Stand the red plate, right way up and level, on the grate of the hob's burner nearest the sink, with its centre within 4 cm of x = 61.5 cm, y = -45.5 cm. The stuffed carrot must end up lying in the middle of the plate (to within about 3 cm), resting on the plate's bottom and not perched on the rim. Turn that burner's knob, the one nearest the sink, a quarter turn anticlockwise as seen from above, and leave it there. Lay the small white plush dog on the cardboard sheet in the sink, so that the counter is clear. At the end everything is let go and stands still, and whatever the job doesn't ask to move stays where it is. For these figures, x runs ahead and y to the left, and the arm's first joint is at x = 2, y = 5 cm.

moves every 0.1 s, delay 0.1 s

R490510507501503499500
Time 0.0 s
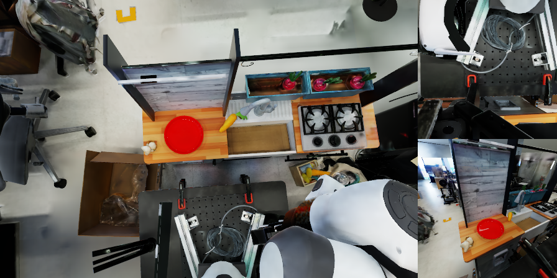C582 R537651213480594472404476489087e517573119

R480520513502506499500
R463536523503512498500
R450547530503516497500
R442555534503518496500
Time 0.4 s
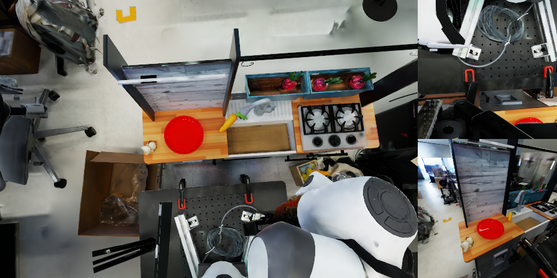C582 R532657217480595476403477494087e516573120

R440558535503519496500
R440558536502520496500
R441558536502521496500
R441558536502521496500
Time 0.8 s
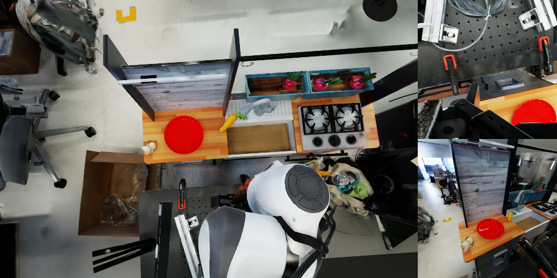C582 R514674228480597483402482510087e515570127

R441559536502521496500
R441559537501521496500
R442560537501520496500
R442560538500520496500
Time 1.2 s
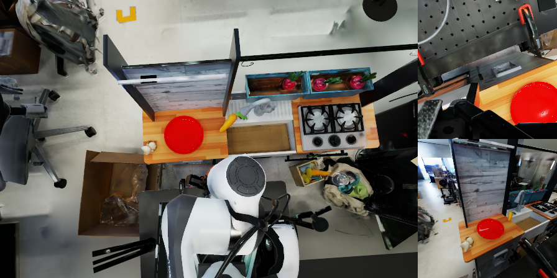C582 R497691238482598491405485528087e513567141

R441561538500520496500
R440561541500521496500
R439561543500521496500
R438562543499521496500
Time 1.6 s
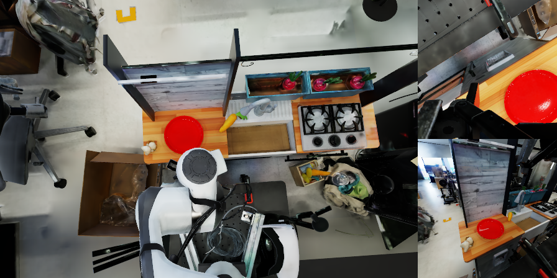C582 R481708248486599497411489545087e508568163

R439564544499520495500
R440565544499520495500
R440567545499520495500
R443569544499520495500
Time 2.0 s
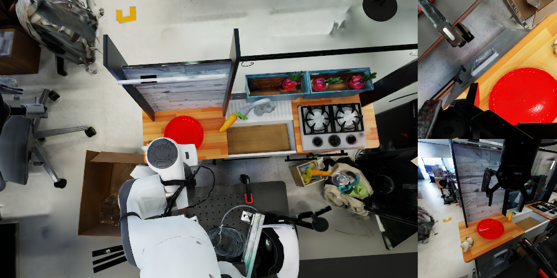C582 R463724259490600499421493561087e499576186

R446571545499520494500
R450572544500519493500
R452572543500518493500
R460564537500515494500
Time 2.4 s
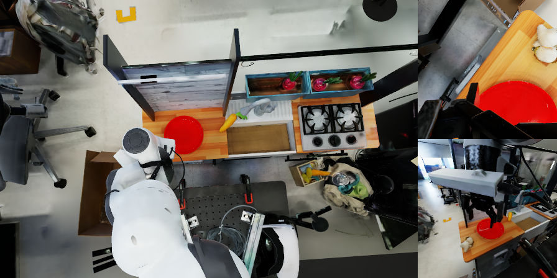C582 R446743268495600499434497575087e486591203

R468554532500513494500
R482536523500509496500
R492519516500506497500
R498507510499503498500
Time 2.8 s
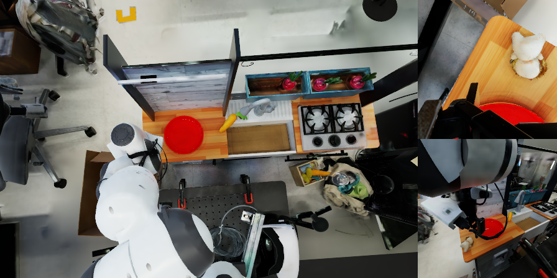C582 R437758275498600500443499582087e475605210

R501501506499502498500
R502499503499502498500
R502500501499502498500
hold
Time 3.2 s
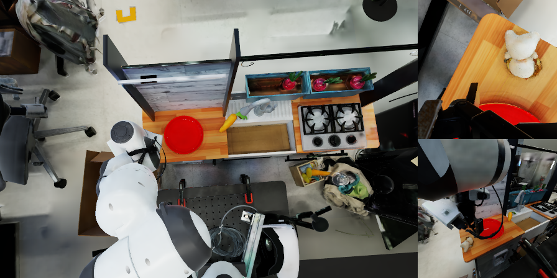C582 R436759277499600500444499583087e474607211

hold
hold
hold
hold
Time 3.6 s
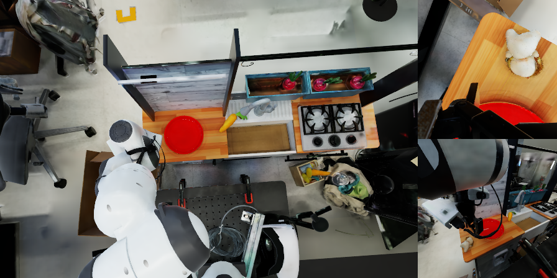C582 R437759277500600500445500583087e474607211

hold
hold
hold
hold
R493510502500498500486
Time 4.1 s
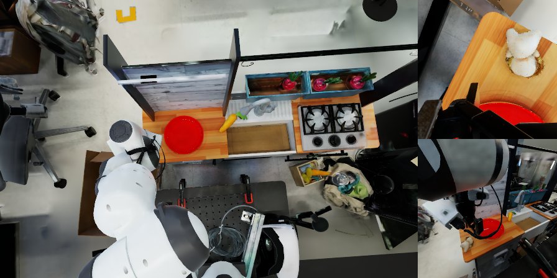C582 R437759277500600500445500583087e473608211

R486521504500497500486
R483536505500497500488
R483548504
R487549504
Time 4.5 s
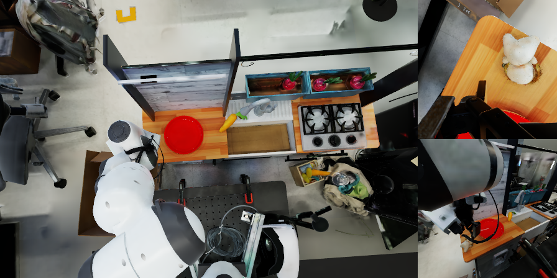C582 R434764278501600500443501582073e471612213

R491546505
R493537506
R494529507
R494517506
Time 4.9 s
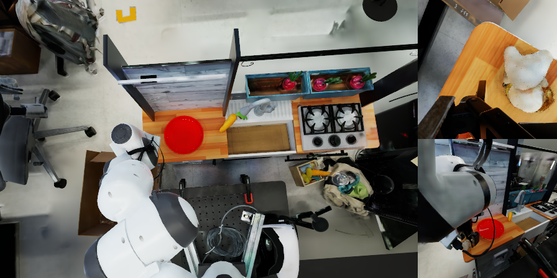C582 R433777277502600499442503581072e468622216

R495508505
R495503505501500503460
R496500504501500503460
R496500503501500502460
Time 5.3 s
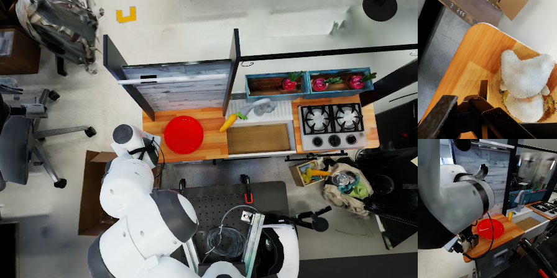C582 R432780278502600499442502581064e468626216

R497501502501500502460
R498501501501500502460
R498501500500500502461
R499501499500500502470
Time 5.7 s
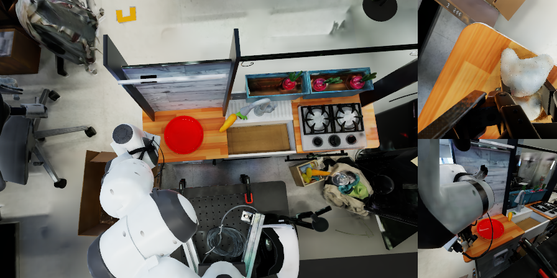C582 R432780279502600500442501581031e468626216

R499501498499500501471
R500501498499500501471
R500500498
hold
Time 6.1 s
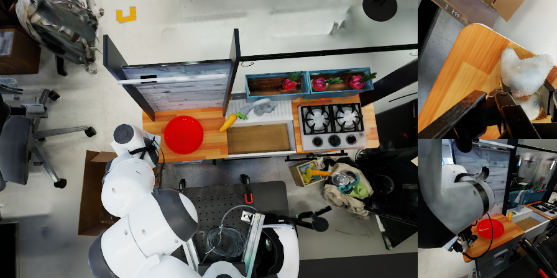C582 R432780279501600500442500582030e468626217

hold
hold
hold
hold
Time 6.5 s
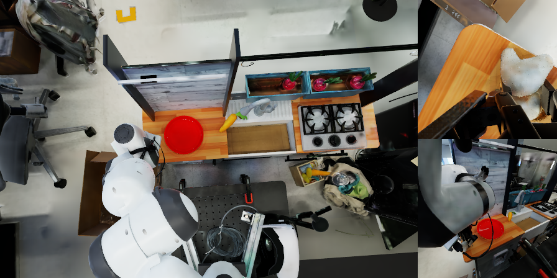C582 R432780279500600500442500582030e468626217

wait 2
R501485499500499500490
R502469499500497500490
R518451500500495500490
R535436501500493499490
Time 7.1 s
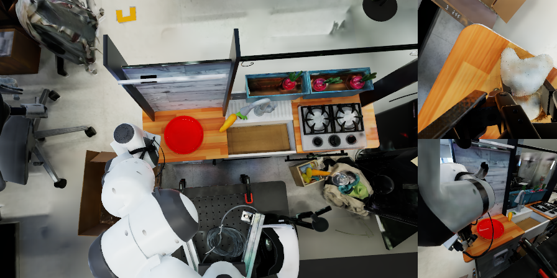C582 R431778279500600500441500580030e469624217

R561444501499493499490
R582456499499492499490
R594471498499492498490
R596481497499492499490
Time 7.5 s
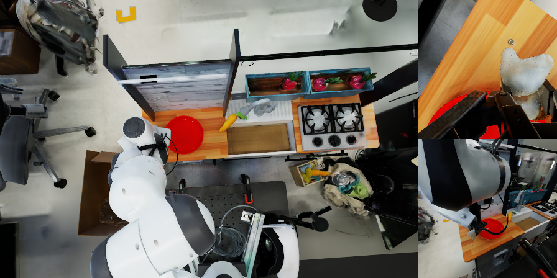C582 R447766282499600500435500576030e478613216

R592485498500492499490
R588485499501492500490
R585484501501491500490
R584484502501491500490
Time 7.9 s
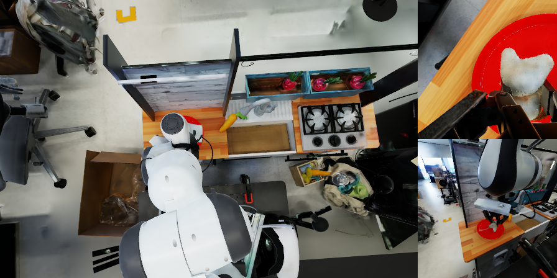C582 R476765283500600498430501572030e492607219

R584484503501491500490
R584485504502492500490
R584488505502492499490
R584491505502491499490
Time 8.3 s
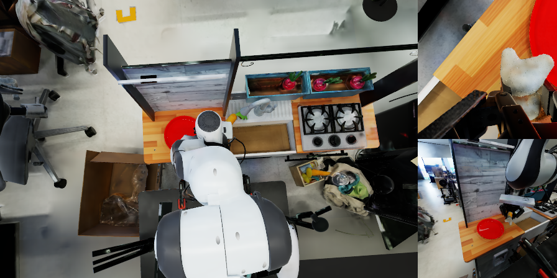C582 R503763284499600498425501567030e507605221

R584496506501491499490
R583500507501491499490
R583506510501491499490
R583513513501491500490
